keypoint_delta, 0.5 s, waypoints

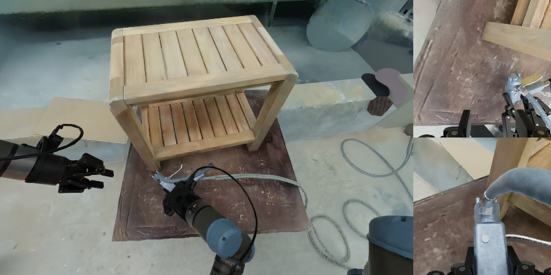R -115 662 191, -57 58 58, 61 -17 77, 35. L -297 551 180, 61 79 8, 68 -57 47, 51. Camera 753, 2 86 52, 100 -2 0

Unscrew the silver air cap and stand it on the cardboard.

R434492498501484508451494456 L484587543525458494558459477
